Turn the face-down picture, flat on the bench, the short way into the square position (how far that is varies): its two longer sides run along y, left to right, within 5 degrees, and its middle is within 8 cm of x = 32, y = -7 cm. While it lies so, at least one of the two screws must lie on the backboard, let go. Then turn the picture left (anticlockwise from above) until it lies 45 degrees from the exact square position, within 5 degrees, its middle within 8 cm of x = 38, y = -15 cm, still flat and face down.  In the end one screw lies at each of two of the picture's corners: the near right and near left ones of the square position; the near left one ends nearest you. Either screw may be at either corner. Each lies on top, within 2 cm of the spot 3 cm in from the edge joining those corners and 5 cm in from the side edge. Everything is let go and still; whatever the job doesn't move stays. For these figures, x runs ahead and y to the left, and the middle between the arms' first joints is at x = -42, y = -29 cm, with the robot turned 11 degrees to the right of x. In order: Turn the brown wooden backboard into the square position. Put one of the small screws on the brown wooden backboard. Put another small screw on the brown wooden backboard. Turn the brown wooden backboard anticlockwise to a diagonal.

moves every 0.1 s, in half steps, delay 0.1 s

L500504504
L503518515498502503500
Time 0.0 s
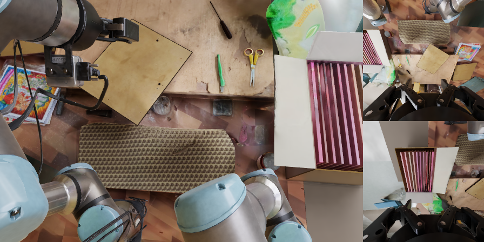C571 R629635315505587549400501509087 L463601326505588547400502508087

L505540535495504509500
L505568559491508516500
L502600584486512520500
L491632608483514525500
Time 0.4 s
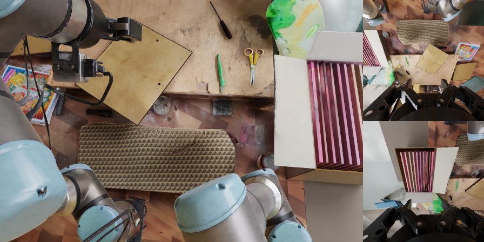C571 R629635315505587549400501509087 L463605329504589546401499510087

L474666628478518526500
L450698642475520527500
L454660612479516520500
L429682614476518518500
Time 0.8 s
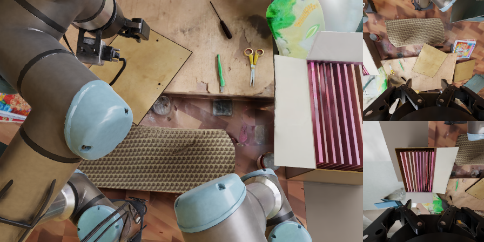C571 R629635315505587549400501509087 L461623343497592538402489517087

L403706612474522517500
L415668587479518513500
L387698587474520513500
L358724577471522511500
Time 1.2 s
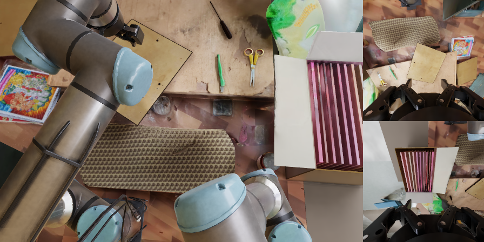C571 R629635315505587549400501509087 L452645357492595529405484526087

L381682558477518508500
L355708548474520506500
L334726531473522503500
L364682519478518501500
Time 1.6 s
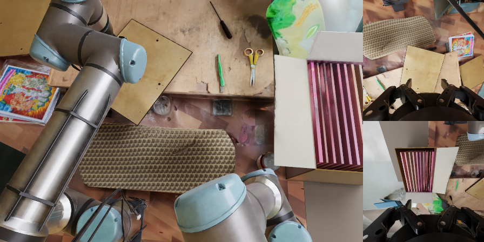C571 R629635315505587549400501509087 L437669365491598520408484536087

L344700502476520498500
L335708481478520494500
L369666479482516494500
L360674463482516492500
